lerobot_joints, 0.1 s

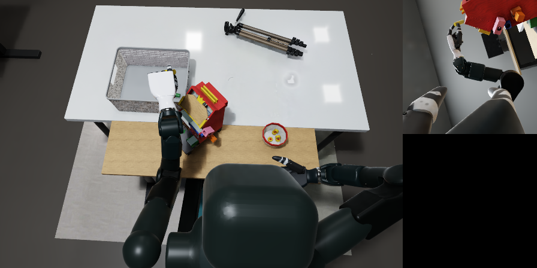R joints -83 -74 133 -16 131 13 48, 293 -170 235, 37 90 23, -28 35 -89, 53, tips -27 42 215, -20 110 209, -28 67 143, -46 80 131, -69 90 130. L joints -50 0 5 -17 108 6 -48, 594 184 357, 89 -11 -45, 45 39 80, 18, tips 8 74 218, 2 114 213, 16 73 152, 34 84 140, 58 94 142. Camera 22 49 1137, 39 3 -92, 3 -100 -1
{"right_j1.pos": -83.0, "right_j2.pos": -74.2, "right_j3.pos": 133.5, "right_j4.pos": -16.4, "right_j5.pos": 130.8, "right_j6.pos": 12.9, "right_j7.pos": 47.9, "right_grip.pos": 56, "right_thumb_x.pos": -26.7, "right_thumb_y.pos": 41.9, "right_thumb_z.pos": 215.3, "right_index_x.pos": -20.3, "right_index_y.pos": 109.9, "right_index_z.pos": 209.2, "right_middle_x.pos": -27.9, "right_middle_y.pos": 66.7, "right_middle_z.pos": 143.1, "right_ring_x.pos": -45.7, "right_ring_y.pos": 79.9, "right_ring_z.pos": 130.7, "right_little_x.pos": -69.2, "right_little_y.pos": 89.8, "right_little_z.pos": 130.0, "left_j1.pos": -50.4, "left_j2.pos": 0.5, "left_j3.pos": 5.1, "left_j4.pos": -16.6, "left_j5.pos": 107.6, "left_j6.pos": 5.8, "left_j7.pos": -47.6, "left_grip.pos": 19, "left_thumb_x.pos": 8.3, "left_thumb_y.pos": 74.2, "left_thumb_z.pos": 217.6, "left_index_x.pos": 2.2, "left_index_y.pos": 113.7, "left_index_z.pos": 213.5, "left_middle_x.pos": 15.7, "left_middle_y.pos": 73.0, "left_middle_z.pos": 152.5, "left_ring_x.pos": 34.1, "left_ring_y.pos": 84.2, "left_ring_z.pos": 140.4, "left_little_x.pos": 58.2, "left_little_y.pos": 94.3, "left_little_z.pos": 142.4}

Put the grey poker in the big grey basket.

{"right_j1.pos": -83.0, "right_j2.pos": -74.2, "right_j3.pos": 133.5, "right_j4.pos": -16.4, "right_j5.pos": 130.8, "right_j6.pos": 12.9, "right_j7.pos": 47.9, "right_grip.pos": 62, "right_thumb_x.pos": -26.7, "right_thumb_y.pos": 42.1, "right_thumb_z.pos": 215.3, "right_index_x.pos": -20.3, "right_index_y.pos": 109.8, "right_index_z.pos": 209.2, "right_middle_x.pos": -27.9, "right_middle_y.pos": 66.7, "right_middle_z.pos": 143.1, "right_ring_x.pos": -45.7, "right_ring_y.pos": 79.9, "right_ring_z.pos": 130.7, "right_little_x.pos": -69.2, "right_little_y.pos": 89.8, "right_little_z.pos": 130.0, "left_j1.pos": -52.4, "left_j2.pos": 3.1, "left_j3.pos": 9.2, "left_j4.pos": -11.7, "left_j5.pos": 104.3, "left_j6.pos": 5.7, "left_j7.pos": -49.8, "left_grip.pos": 0, "left_thumb_x.pos": 8.2, "left_thumb_y.pos": 74.0, "left_thumb_z.pos": 217.6, "left_index_x.pos": 2.1, "left_index_y.pos": 113.8, "left_index_z.pos": 213.5, "left_middle_x.pos": 15.7, "left_middle_y.pos": 73.0, "left_middle_z.pos": 152.4, "left_ring_x.pos": 34.1, "left_ring_y.pos": 84.2, "left_ring_z.pos": 140.4, "left_little_x.pos": 58.1, "left_little_y.pos": 94.3, "left_little_z.pos": 142.2}
